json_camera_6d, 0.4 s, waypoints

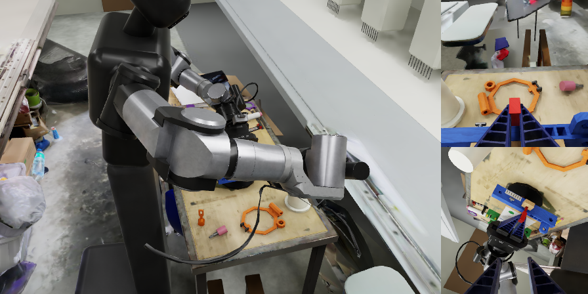R 145 56 1003, -15 10 98, -75 63 -18, 30. L 81 60 1190, 26 77 -58, -96 16 -21, 11. Camera 905, 0 -79 -62
{"right": {"position": [0.145, 0.056, 1.003], "rotation": [0.641, 0.767, 0.025, -0.752, 0.634, -0.181], "gripper": 0.030}, "left": {"position": [0.081, 0.060, 1.190], "rotation": [0.071, -0.613, -0.787, -0.963, 0.164, -0.215], "gripper": 0.011}}

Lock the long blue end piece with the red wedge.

{"right": {"position": [0.145, 0.056, 1.003], "rotation": [0.641, 0.767, 0.026, -0.751, 0.635, -0.182], "gripper": 0.030}, "left": {"position": [0.082, 0.067, 1.196], "rotation": [0.071, -0.613, -0.787, -0.963, 0.164, -0.215], "gripper": 0.000}}
